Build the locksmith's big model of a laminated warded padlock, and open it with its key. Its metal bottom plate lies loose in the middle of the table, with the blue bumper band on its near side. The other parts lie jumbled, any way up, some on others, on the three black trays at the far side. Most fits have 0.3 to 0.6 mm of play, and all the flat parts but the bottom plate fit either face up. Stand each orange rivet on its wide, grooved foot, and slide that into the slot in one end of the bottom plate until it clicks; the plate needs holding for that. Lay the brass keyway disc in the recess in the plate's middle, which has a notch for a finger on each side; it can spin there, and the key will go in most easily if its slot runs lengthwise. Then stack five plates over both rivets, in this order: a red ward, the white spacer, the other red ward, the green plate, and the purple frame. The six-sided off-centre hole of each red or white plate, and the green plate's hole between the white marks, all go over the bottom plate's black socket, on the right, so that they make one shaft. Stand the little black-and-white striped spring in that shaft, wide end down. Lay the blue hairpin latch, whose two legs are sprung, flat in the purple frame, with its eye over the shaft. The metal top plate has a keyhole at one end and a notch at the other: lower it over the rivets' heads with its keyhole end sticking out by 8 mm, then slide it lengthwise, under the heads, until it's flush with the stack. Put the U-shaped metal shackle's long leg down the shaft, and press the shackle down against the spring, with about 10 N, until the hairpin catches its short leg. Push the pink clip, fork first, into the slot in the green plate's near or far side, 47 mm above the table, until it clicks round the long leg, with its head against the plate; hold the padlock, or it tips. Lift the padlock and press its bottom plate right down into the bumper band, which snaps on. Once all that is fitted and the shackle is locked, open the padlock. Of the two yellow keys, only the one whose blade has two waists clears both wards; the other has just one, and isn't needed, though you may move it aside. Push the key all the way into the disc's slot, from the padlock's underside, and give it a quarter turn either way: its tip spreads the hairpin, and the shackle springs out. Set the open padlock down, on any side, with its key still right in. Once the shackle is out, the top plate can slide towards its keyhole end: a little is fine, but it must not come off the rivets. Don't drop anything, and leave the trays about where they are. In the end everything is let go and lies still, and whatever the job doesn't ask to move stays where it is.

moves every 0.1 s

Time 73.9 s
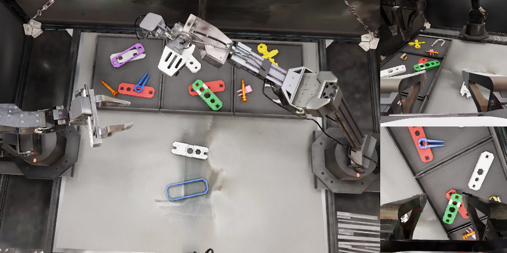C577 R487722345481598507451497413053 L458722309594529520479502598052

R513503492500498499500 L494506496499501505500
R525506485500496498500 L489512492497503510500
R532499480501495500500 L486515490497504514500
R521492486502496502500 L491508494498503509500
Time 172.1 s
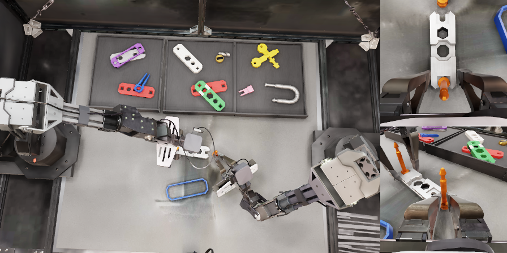C577 R518763288446533578418499443006 L490769294535594495517498598038

R499505503
R499504503
R500503503
R501504503
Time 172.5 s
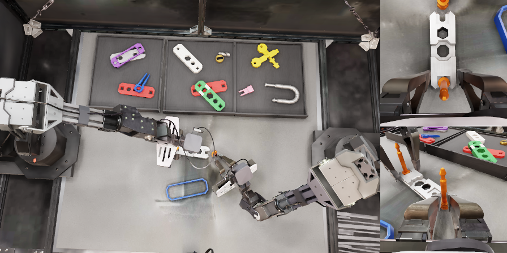C577 R517763288446532578418498443006 L490769294535594495517498598038

R501503504
R501503503
R502504504
R501502503
R501503503
R501502503
R502503503
R502503502
R502502503
R502503503
R501503503
R501503503
R502502503
R501502502
R499502503
R497501504500501500495
R495500503
R494501503501501501495
R494501501
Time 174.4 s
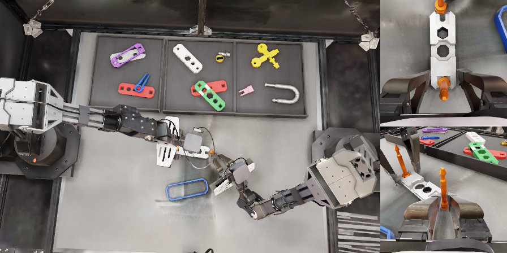C577 R515763289446531578417498444006 L490769294535594495517498598038

R494500499
R495500501
R494500502500499501495
R492500501
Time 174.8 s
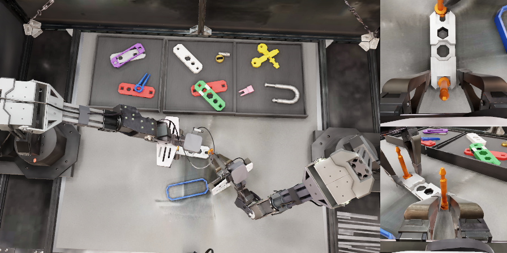C577 R514763289446531579417497444006 L490769294535594495517498598038

R492500499
R492499500500500502495
R492498501
R491499501
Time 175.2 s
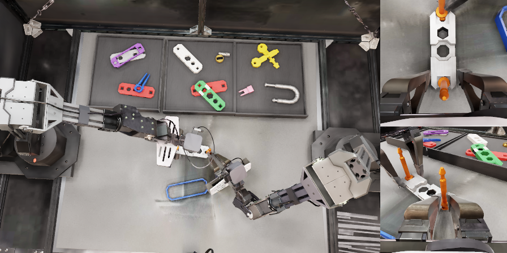C577 R513763289446530579417496445006 L490769294534594495517499599038

R490498501500499502495
R489498501
R489498501
R489498502
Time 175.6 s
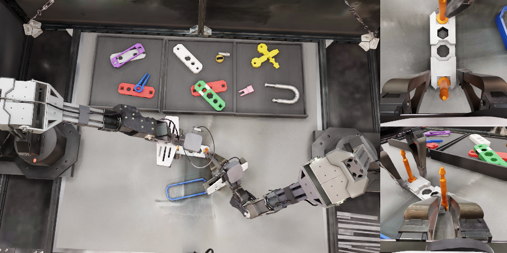C577 R511763290446529579417495445006 L490769294534594496517499599038

R490498501
R491498501
R491498501
R492498502
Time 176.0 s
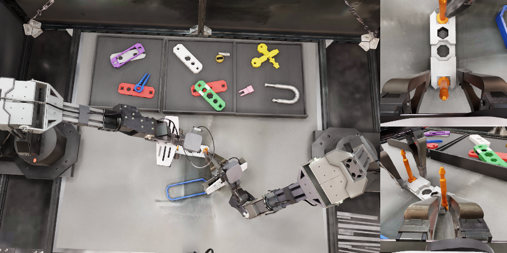C577 R510763290446529579417496445006 L489769294534594496517499599038

R492498501 L501500498
R492498500 L501500498
R492498502 L501500498
R492498501
R492498501
R495499502
R497499502501499502495 L502499499
R500499503
R500500503
R500500503501499500521 L501499498500500499515
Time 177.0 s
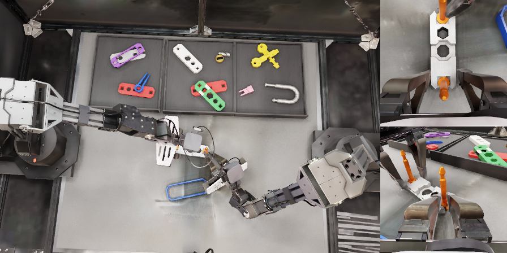C577 R510763290446528579417495445009 L489769294534594496517499599038

R499500502501499500521 L501499499500500499515
R500499502501499500515 L501500499500500499512
R501498500
R501498499 L501498498
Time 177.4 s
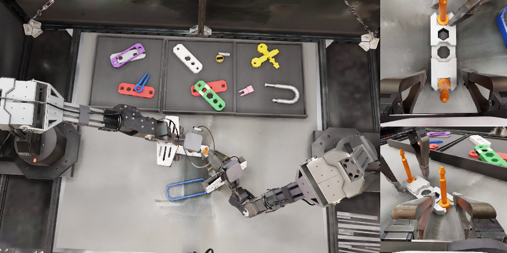C577 R510764291445528579417495444025 L490769294535594496517498599051

R501497500
R500497498
R500498498
R500498499
R499497499
R500498499
R500498499
R499498498
hold
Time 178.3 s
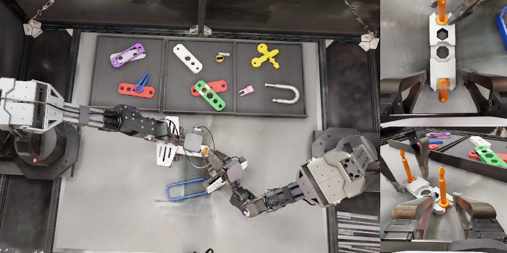C577 R510763291445527579417496444025 L490769294535594496517498599051

hold
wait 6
R502498497 L495486500
R505498494 L491472501
R506497492 L489466501
